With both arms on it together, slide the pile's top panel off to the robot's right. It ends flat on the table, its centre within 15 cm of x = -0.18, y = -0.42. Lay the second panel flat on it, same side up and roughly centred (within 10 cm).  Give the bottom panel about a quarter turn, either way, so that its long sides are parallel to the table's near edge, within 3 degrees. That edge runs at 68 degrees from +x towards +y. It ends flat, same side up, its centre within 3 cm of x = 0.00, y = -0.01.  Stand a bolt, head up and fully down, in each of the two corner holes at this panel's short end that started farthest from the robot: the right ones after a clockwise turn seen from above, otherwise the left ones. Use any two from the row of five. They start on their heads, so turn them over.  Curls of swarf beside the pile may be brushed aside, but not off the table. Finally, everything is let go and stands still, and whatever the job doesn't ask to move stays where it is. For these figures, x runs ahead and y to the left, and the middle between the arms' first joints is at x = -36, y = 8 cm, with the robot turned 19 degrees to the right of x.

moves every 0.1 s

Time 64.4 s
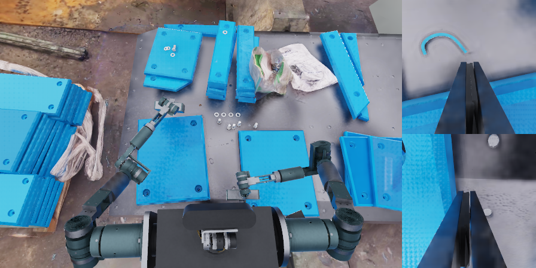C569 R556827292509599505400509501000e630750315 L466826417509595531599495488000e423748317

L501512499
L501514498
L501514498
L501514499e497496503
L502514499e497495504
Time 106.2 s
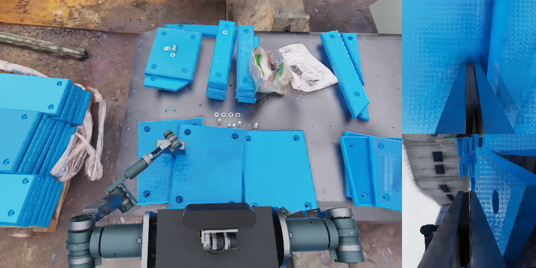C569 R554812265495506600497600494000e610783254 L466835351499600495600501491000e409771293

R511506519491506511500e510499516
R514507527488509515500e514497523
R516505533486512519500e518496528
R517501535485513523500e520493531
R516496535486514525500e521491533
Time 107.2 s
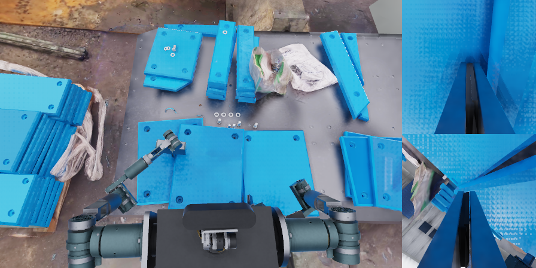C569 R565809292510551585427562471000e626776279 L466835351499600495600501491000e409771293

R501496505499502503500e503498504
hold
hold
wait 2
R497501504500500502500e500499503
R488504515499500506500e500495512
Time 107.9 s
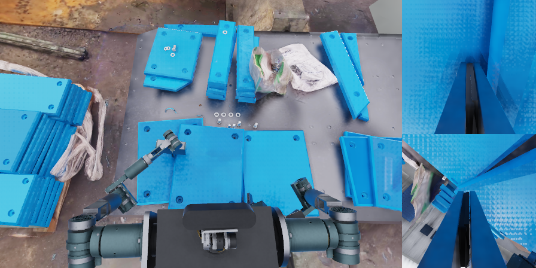C569 R563809294508553585425559471000e626775282 L466835351499600495600501491000e409771293

R477507529498501511500e498491522
R467506541496502517500e497485532
R459503549495502522500e497480539
R453497552494503525500e496475542
R450490551492504526500e495472542
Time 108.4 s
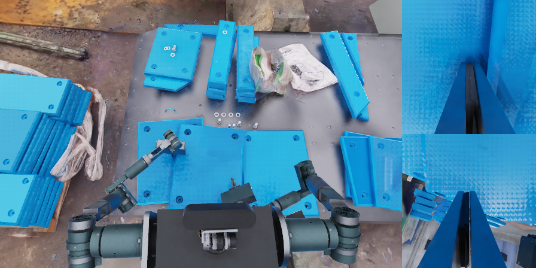C569 R542811315490562577408524469000e624766299 L466835351499600495600501491000e409771293

R449482547491504527500e496470540
R451475540490504527500e497470535
R458473532491504524500e497472529
R467475523493503518500e497478522
R480483513496502510500e497486513
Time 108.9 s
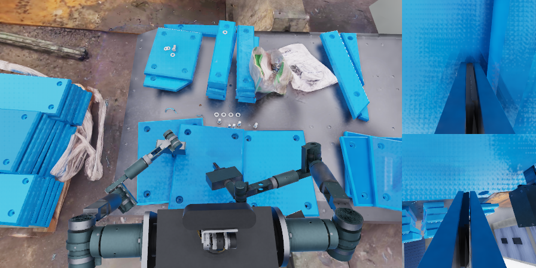C569 R520801330467566567406480474000e622753314 L466835351499600495600501491000e409771293

R493493505499501504500e499494505
R499498501
hold
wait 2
R494502501498502502500e496503498
R477506501492508508500e484512492
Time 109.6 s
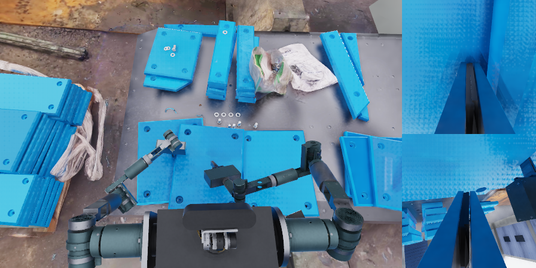C569 R517800331467567566406475478000e619753314 L466835351499600495600501491000e409771293

R457510500484515516500e469523483
R441515497476522521500e455530473
R432519493469528524500e444532464
R426521487463533526500e438529456
R427522479458536526500e436523451
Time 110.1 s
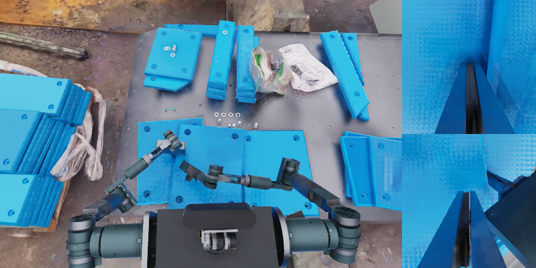C569 R484809327463583542429446545000e595766297 L466835351499600495600501491000e409771293

R432522470455536523500e439515449
R439521464456534519500e444507451
R448517462460529515500e453501458
R461512466468522511500e465497468
R477506478480513506500e479497481
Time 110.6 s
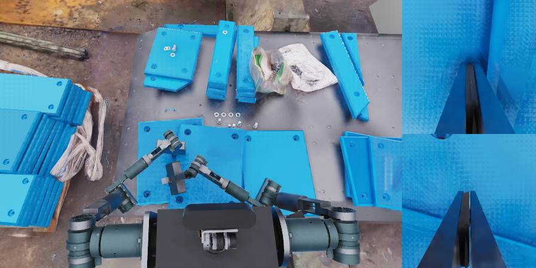C569 R458818310451587503479485597000e572769276 L466835351499600495600501491000e409771293

R491502491492505502500e491498493
R498500499
hold
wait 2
R500506499
R500512499 L501501500
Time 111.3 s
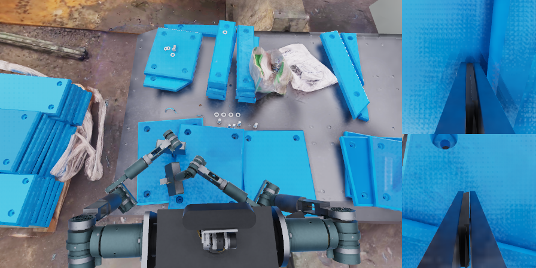C569 R456820309450587501482489598000e570769275 L466835351499600495600501491000e409771293

R501514499e506499510
R501513500e508499514
R502512502501499499500 L500500500501501500500
R502510500
R501510499
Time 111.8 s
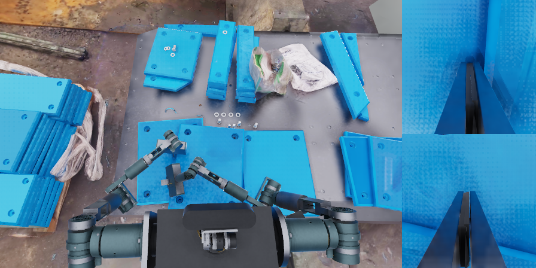C569 R457826309451587501482489598000e572769278 L466835352499600496600501490000e409771293

R501509499e504498510
R501508500e505497512
R502508502 L500500500
R501507500 L501500500
R500506500
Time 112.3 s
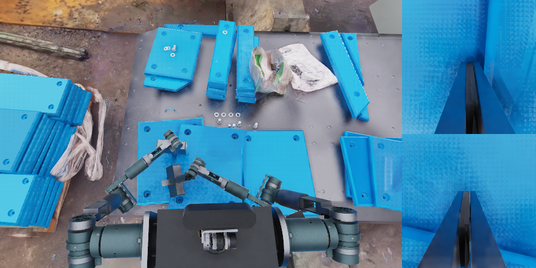C569 R457830309451587501482489598000e574769280 L466835352499600496599501490000e409771293

R500505500499499499500e501497508
R501505500e502496510
R501503501
R502501500 L501500499
R503500500501500499500
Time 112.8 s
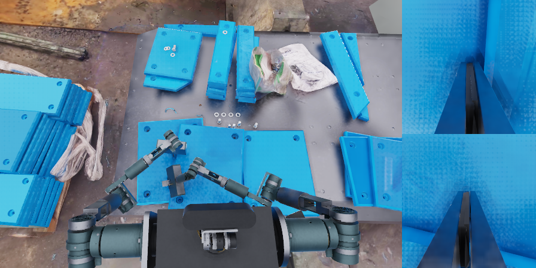C569 R458832309452587500481490598000e574768283 L466835352499600496599501490000e409771293

R502500500
R502500499e503497508
R503500500500500498500e503497510 L501500500
R503501501
R501500500 L501500500
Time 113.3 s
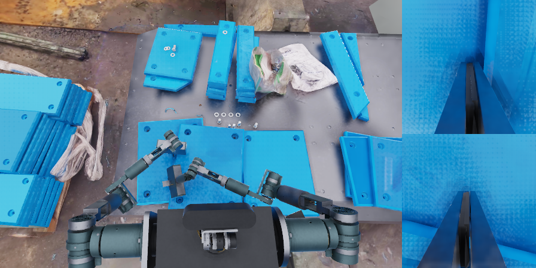C569 R459832308453588500481490598000e575767285 L467835352499600496599501490000e409771293

R502500500 L502500500
L503500500
R501500500
R502500499500500499500e502497508 L501500500
R502500499e502496509 L502500500
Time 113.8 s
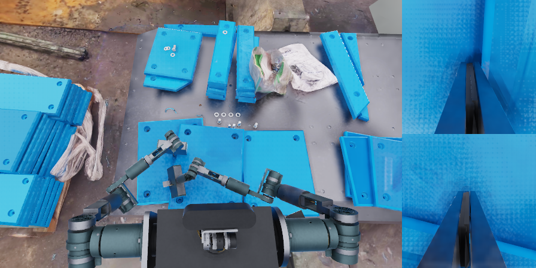C569 R459831308454589500481490598000e576767286 L467835351498600496599501490000e410771293

R502500501 L503500499
L503500499
R502501500500499499500 L503500500
R503501500501499498500 L503500500
R503500500 L503500500
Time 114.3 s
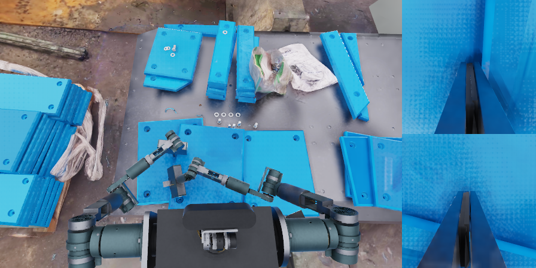C569 R460831308455589500480489597000e576766288 L467835352498600496599502490000e410771294

R502500499 L503500499
R502501499e501497506 L503500499
Re501497506 L502500500
hold
hold
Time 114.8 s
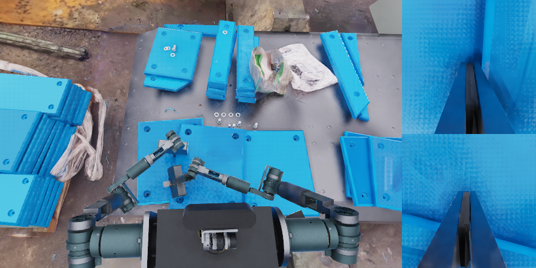C569 R460831308455589501480489597000e577765289 L468835352497600496599502490000e411771294

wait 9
R501500500500498499500 L503499499
R503500499500498498500 L505499499
R504500499501498498500 L506500499
R504500499501498498500 L506500499
R506500498502496497500 L508499498
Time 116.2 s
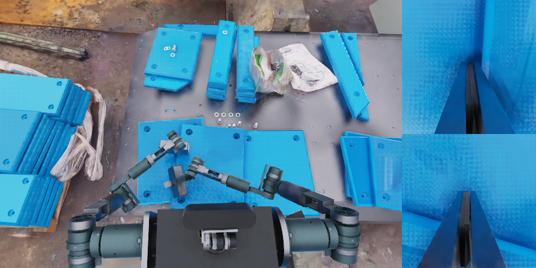C569 R462831308458591500475488596000e577765290 L469835351497600496599502490000e412771294

R508500497504493496500 L510499498
R510500497505491496500 L512500497
R511500497505490495500 L514500497
R513500496506489494500 L515499497
R513499496507488494500 L515499496
